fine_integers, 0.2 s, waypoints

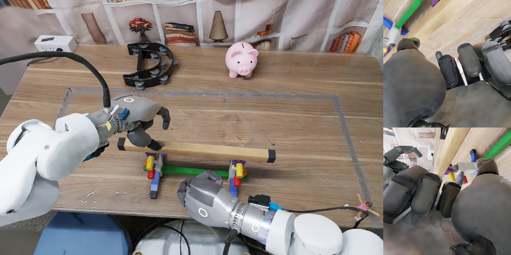R 336 -15 182, 81 8 -58, -8 -97 -24, 32, tips -39 -144 234, -37 -185 234, -9 -140 134, 11 -142 126, 27 -153 114. L 428 80 243, -2 -26 -97, 100 -7 0, 39, tips -43 145 229, -41 192 229, -13 148 138, 9 151 137, 24 157 119. Camera 111 -3 786, 53 2 -85, 3 -100 0
33604,-1499,18203,-26295,2689,-13334,3224,-3870,-14368,23404,-3692,-18494,23411,-864,-13986,13397,1110,-14212,12623,2718,-15263,11388,42760,8027,24303,21599,20080,-2843,3895,-4270,14476,22871,-4139,19232,22899,-1298,14836,13835,900,15083,13729,2399,15727,11942

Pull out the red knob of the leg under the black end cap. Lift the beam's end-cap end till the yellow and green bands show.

32552,1595,17029,-26207,2706,-13041,3511,-3865,-14379,23401,-3687,-18477,23407,-864,-13986,13397,1110,-14212,12623,2713,-15278,11379,43312,11085,24126,21511,20242,-2778,4142,-4223,14569,22849,-4136,19225,22897,-1298,14836,13834,899,15083,13729,2399,15727,11942
